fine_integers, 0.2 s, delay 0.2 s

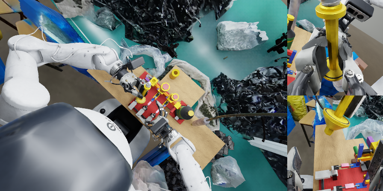R 255 -41 286, 13 99 -5, 99 -13 -2, 99. L 282 10 337, -2 -99 17, -84 11 53, 14. Camera 241 -31 985, 6 6 -100, 69 -73 0
25477,-4119,28592,-13514,-11578,-12637,9912,28181,993,33670,12666,-7140,8114,1395

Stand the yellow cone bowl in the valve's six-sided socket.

26592,-5475,27991,-12425,-13843,-14909,10038,30803,1194,33640,13633,-7897,10366,0
